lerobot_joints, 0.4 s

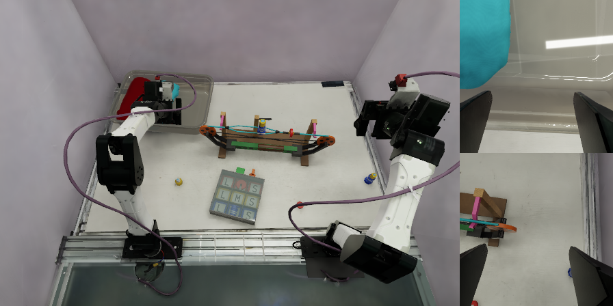R joints -27 63 79 -49 -24 -14, 291 -383 323, 86 1 -51, 1 -100 -1, 82. L joints -2 111 84 -24 1 2, 487 289 97, 63 -4 -77, -8 -100 -1, 81. Camera -172 23 944, 51 2 -86, 0 -100 -2
{"right_j1.pos": -27.3, "right_j2.pos": 63.4, "right_j3.pos": 79.1, "right_j4.pos": -49.4, "right_j5.pos": -24.4, "right_j6.pos": -14.2, "right_grip.pos": 100, "left_j1.pos": -1.9, "left_j2.pos": 110.6, "left_j3.pos": 84.5, "left_j4.pos": -24.4, "left_j5.pos": 1.3, "left_j6.pos": 2.4, "left_grip.pos": 99}

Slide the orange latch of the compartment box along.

{"right_j1.pos": -27.3, "right_j2.pos": 63.4, "right_j3.pos": 79.1, "right_j4.pos": -49.4, "right_j5.pos": -24.4, "right_j6.pos": -14.2, "right_grip.pos": 100, "left_j1.pos": -2.9, "left_j2.pos": 109.0, "left_j3.pos": 91.2, "left_j4.pos": -35.8, "left_j5.pos": 0.2, "left_j6.pos": 1.1, "left_grip.pos": 39}
